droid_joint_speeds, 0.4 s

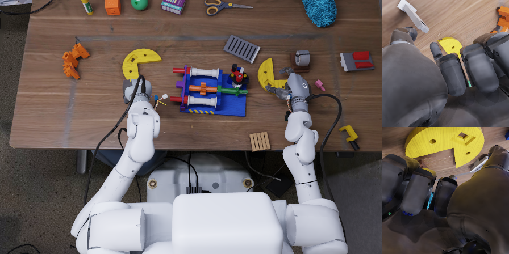R joints -76 -20 -1 -122 -43 -28 15, 524 -275 68, 39 37 -84, -70 71 -1, 70, tips -66 -129 232, -65 -211 231, -25 -142 130, -7 -151 124, 12 -154 121. L joints 63 27 22 -139 103 23 -78, 432 211 127, -7 25 -97, 93 36 2, 28, tips -53 146 226, -54 183 227, -20 146 129, -1 148 123, 18 153 118. Camera -14 54 1279, 29 -1 -96, -2 -100 0

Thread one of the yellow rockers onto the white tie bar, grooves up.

[0.02, -0.05, 0.02, 0.07, 0.03, 0.04, 0.03, 0.24, 0.000, 0.000, 0.000, 0.000, 0.000, 0.000, 0.000, 0.000, 0.000, 0.000, 0.000, 0.000, 0.000, 0.000, 0.000, 0.00, 0.00, 0.00, 0.00, 0.00, 0.00, 0.00, 0.68, 0.000, 0.000, 0.000, 0.000, 0.000, 0.000, 0.000, 0.000, 0.000, 0.000, 0.000, 0.000, 0.000, 0.000, 0.000]
